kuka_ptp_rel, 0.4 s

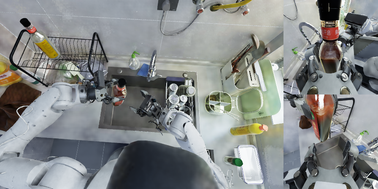R joints -57 -68 48 -115 -45 -19 37, 370 127 250, 27 95 -14, 96 -27 0, 91. L joints 114 -17 -119 -125 11 -38 -16, 370 186 324, 44 -87 -21, -89 -45 0, 65. Camera 185 38 931, 31 9 -95, 28 -96 0

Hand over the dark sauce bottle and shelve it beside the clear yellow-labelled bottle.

R: PTP_REL {A1 -3.24, A2 3.71, A3 2.32, A4 -3.38, A5 0.15, A6 0.66, A7 -0.95}
R: GRIP(91.2)
L: PTP_REL {A1 3.01, A2 -5.38, A3 -6.77, A4 -0.41, A5 -2.48, A6 -1.38, A7 -6.07}
L: GRIP(24.1)
